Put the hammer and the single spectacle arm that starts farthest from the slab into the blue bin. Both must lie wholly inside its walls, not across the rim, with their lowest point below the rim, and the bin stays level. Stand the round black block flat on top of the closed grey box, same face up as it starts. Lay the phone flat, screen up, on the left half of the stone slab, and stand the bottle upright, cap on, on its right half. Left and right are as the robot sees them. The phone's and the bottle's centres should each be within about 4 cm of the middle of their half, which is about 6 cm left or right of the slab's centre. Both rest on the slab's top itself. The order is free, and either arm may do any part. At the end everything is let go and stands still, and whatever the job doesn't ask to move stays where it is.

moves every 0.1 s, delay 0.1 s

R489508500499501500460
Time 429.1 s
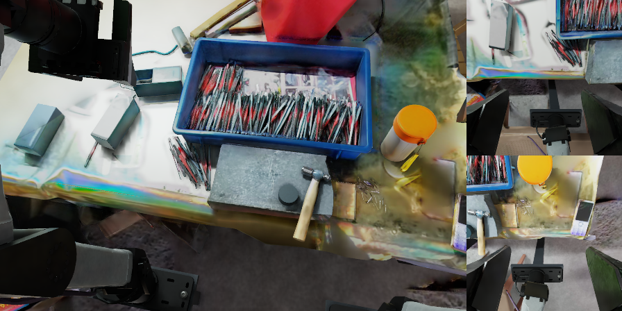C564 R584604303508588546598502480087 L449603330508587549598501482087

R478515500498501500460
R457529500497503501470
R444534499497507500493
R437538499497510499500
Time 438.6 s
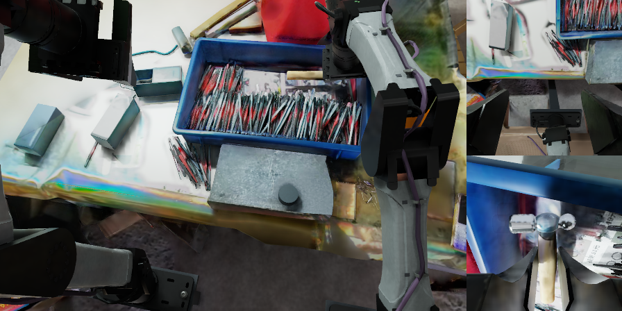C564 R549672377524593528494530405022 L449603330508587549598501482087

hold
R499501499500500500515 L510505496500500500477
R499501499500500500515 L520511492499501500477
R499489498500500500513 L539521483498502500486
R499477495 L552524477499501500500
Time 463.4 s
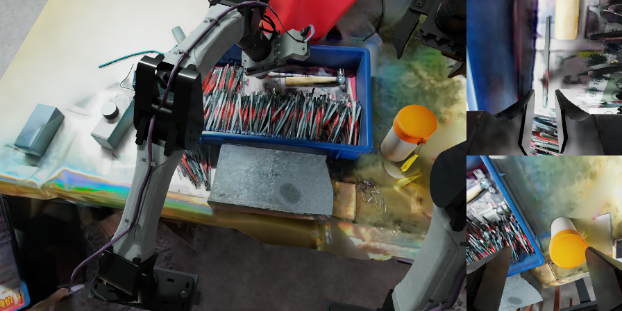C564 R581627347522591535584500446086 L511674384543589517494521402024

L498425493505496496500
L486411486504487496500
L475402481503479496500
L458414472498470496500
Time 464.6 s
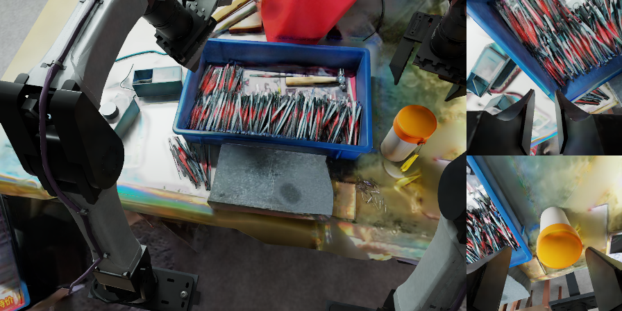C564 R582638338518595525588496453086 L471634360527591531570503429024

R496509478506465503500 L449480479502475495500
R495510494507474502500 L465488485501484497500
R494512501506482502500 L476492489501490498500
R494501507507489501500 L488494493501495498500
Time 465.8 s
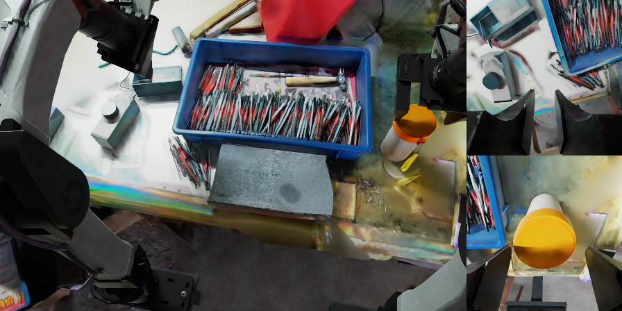C564 R583645330505595532599499485086 L453628352521589540588501452024

R498496501
R498497501
R499497500
R499497500
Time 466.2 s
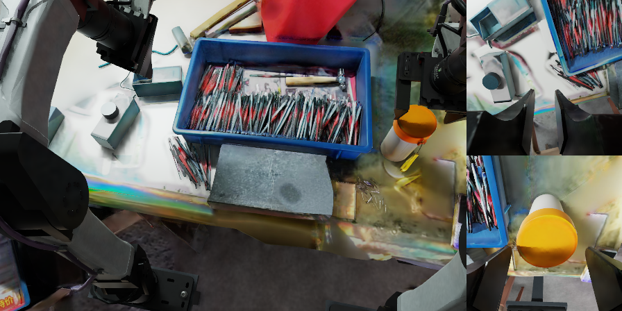C564 R582644330505594532599500485086 L453627352522589540588500452024

R500497500
R500497500
R500498500
R500498500
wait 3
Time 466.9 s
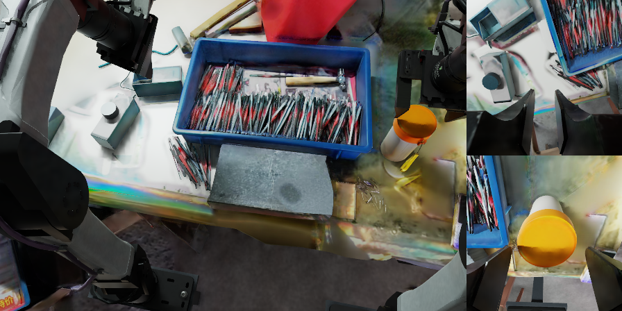C564 R582644330505594533599500485086 L453627352522589540588500452024

R499501498
hold
hold
hold
hold
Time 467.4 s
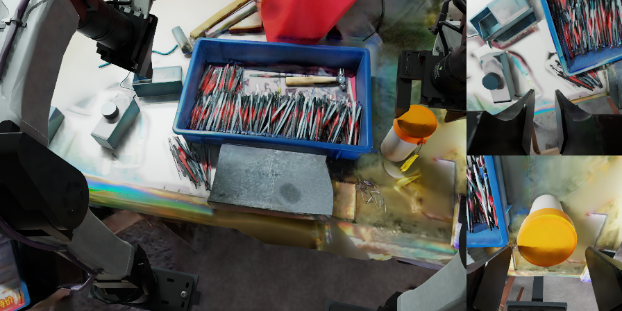C564 R582644330505594533599500485086 L453627352522589540588500452024

hold
R498505498500499500500
R496510495
R496518495
R496526496
R498530502
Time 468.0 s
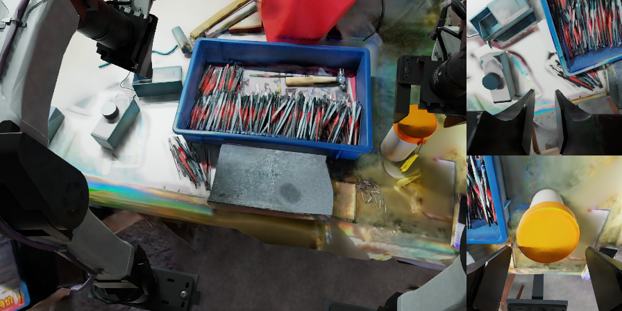C564 R582645327504595531599500485086 L453627352522589540588500452024

R499530506
R500524508503499499500
R500519509504499499500
R499514508503499499500
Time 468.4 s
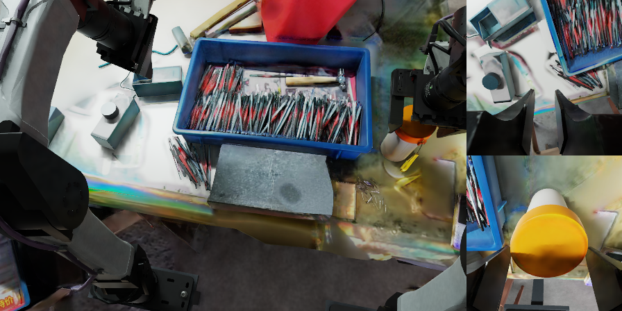C564 R581652327504595531599501485086 L453627352522589540588500452024

R499512506
R499509505
R499510504
R498510503
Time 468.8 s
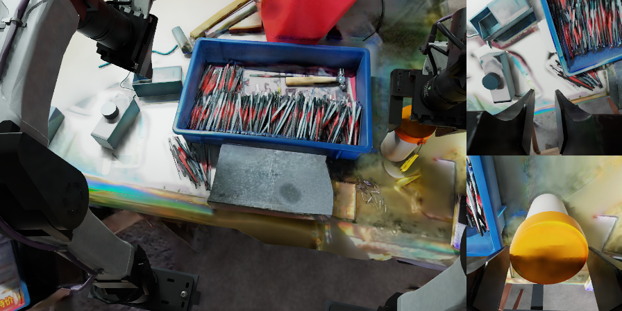C564 R582653328504595532599500485086 L453627352522589540588500452024

R498510503
R499508502
R500505502
R501504502
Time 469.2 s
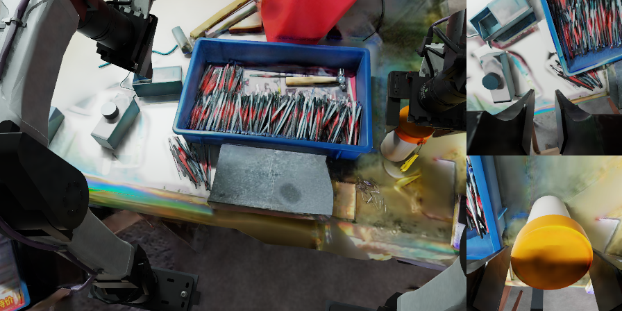C564 R581654328504594533599500486086 L453627352522589540588500452024

R500503500
R500503500
R500503499
R500502499
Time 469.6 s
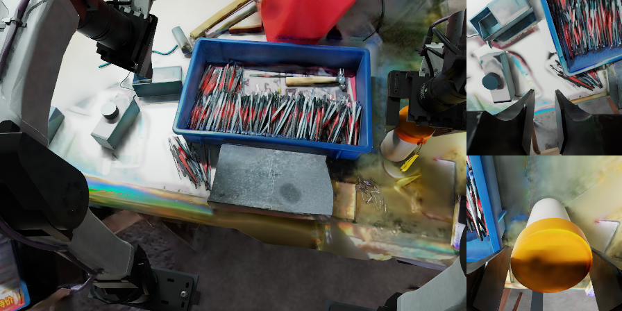C564 R581655329505594534599500486086 L453627352522589540588500452024

R500502499
R500502499
R500502499
R500502499
R500502499
R500502499
R500502499
R500502499
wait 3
R500500499500500500460
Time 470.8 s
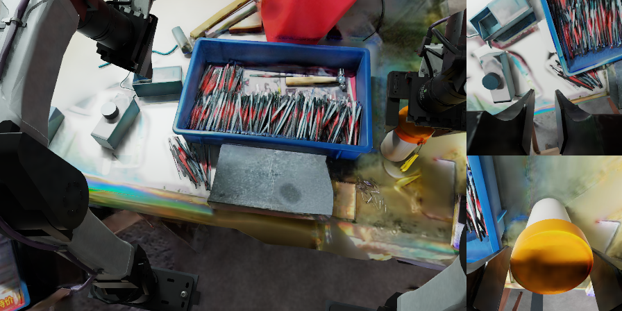C564 R581655329505594533599500486086 L453627352522589540588500452024

R500500499500500500460
R500500499500500500460
R500500499500500500460
R500500499500500500460
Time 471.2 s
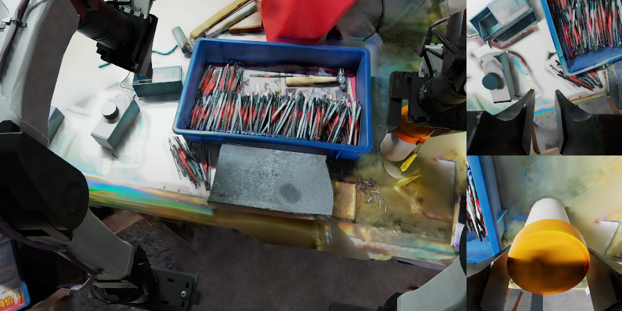C564 R581655329505594533599500486077 L453627352522589540588500452024

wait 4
R500487499
R500475499
R499448499
R500422502501499500490
R488418498502495500490
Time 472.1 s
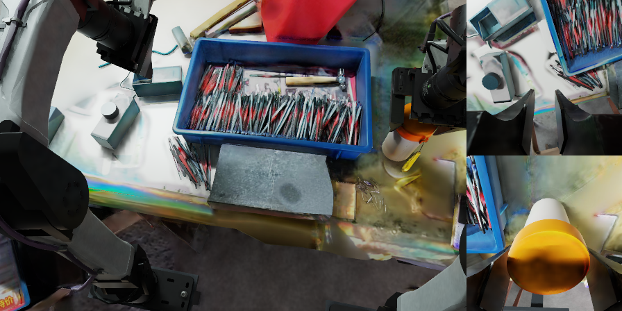C564 R581648329504594533599500486077 L453627352522589540588500452024

R474432486499490500490
R448463467494484501460
R431477459493479501460
R423483457497476501460
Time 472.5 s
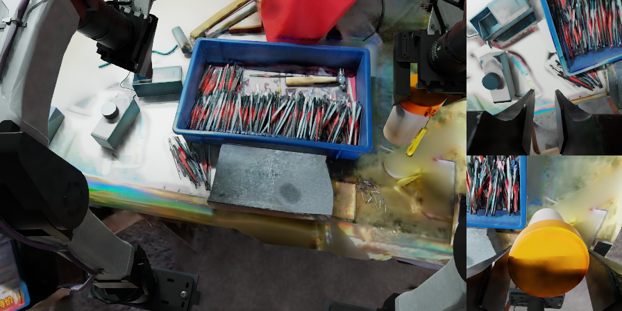C564 R572630329501594534600500497076 L453627352522589540588500452024

R422486457500476501490
R426491460502477501490
R429496464502479501490
R439503471503484501490
